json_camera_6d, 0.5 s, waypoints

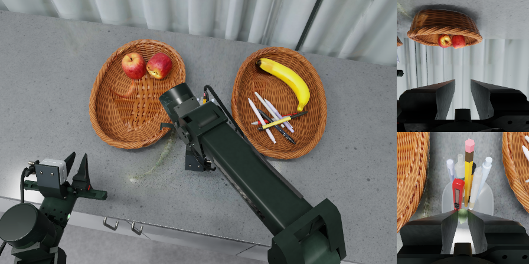R 5 -12 754, 6 -3 100, 99 10 -6, 13. L -258 57 652, 14 -80 59, -99 -12 6, 24. Camera 775, 1 -43 -90
{"right": {"position": [0.005, -0.012, 0.754], "rotation": [0.102, -0.994, -0.037, 0.993, 0.104, -0.056], "gripper": 0.013}, "left": {"position": [-0.258, 0.057, 0.652], "rotation": [-0.024, 0.593, 0.805, -0.990, -0.124, 0.062], "gripper": 0.024}}

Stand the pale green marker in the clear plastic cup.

{"right": {"position": [0.006, -0.012, 0.754], "rotation": [0.101, -0.994, -0.039, 0.993, 0.103, -0.062], "gripper": 0.029}, "left": {"position": [-0.258, 0.058, 0.652], "rotation": [-0.024, 0.594, 0.804, -0.990, -0.124, 0.062], "gripper": 0.025}}
